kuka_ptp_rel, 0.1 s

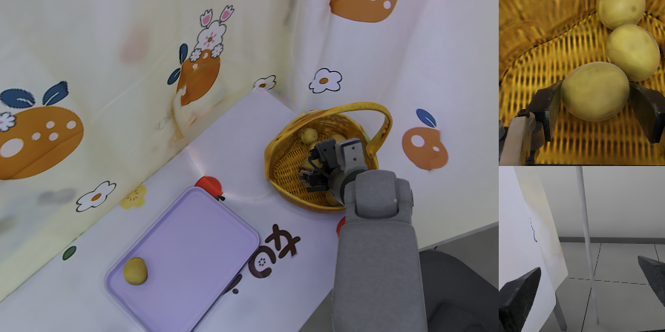R joints -97 63 72 133 39 -35 -25, 424 -335 203, 93 26 -28, 26 -96 -1, 88. L joints -32 -52 86 -103 -113 21 -34, 563 52 32, 52 -28 -81, -49 -87 -1, 56. Camera 449 386 753, 28 -29 -91, -72 -69 -1

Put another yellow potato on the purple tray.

L: PTP_REL {A1 -0.06, A2 0.03, A3 -0.08, A4 -0.05, A5 0.15, A6 -0.04, A7 0.09}
L: GRIP(39.5)
